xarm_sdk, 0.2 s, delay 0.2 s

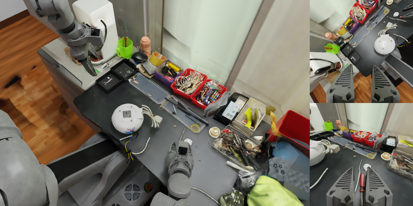R 455 -296 55, 65 42 -63, 55 -83 2, 50. L 386 161 284, 23 6 -97, -68 -70 -20, 74. Camera 93 -467 955, 41 38 -83, 69 -72 1
right.set_servo_cartesian([454.7, -295.9, 55.3, 178.0, -50.6, 35.2])
right.set_gripper_position(352)
left.set_servo_cartesian([385.9, 161.4, 283.6, -168.3, -6.9, -45.7])
left.set_gripper_position(527)

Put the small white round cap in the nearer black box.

right.set_servo_cartesian([477.8, -318.5, 50.0, 180.1, -46.0, 27.3])
right.set_gripper_position(346)
left.set_servo_cartesian([378.9, 199.9, 313.9, -167.3, -11.5, -44.9])
left.set_gripper_position(536)
